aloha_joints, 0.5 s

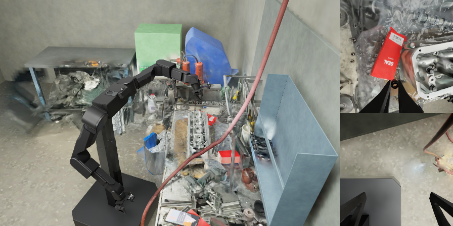R joints 23 8 -3 -79 -7 4 30, 313 -271 -328, 44 0 -90, 0 -100 0, 99. L joints 102 -70 -98 92 105 29 -65, 597 428 207, 39 -13 -91, 12 -97 19, 11. Torso joints 12. Base. Camera 980 -1190 1214, -30 77 -56, 93 36 0
[1.772, -1.224, -1.718, 1.610, 1.838, 0.501, -1.127, 0.11, 0.395, 0.144, -0.046, -1.375, -0.130, 0.070, 0.532, 0.99, 0.012, 0.000, 0.000, 0.000]

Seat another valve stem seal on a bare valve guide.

[1.763, -1.134, -1.637, 1.751, 1.862, 0.806, -1.094, 0.07, 0.395, 0.144, -0.046, -1.375, -0.130, 0.070, 0.532, 0.99, 0.012, 0.000, 0.000, 0.000]
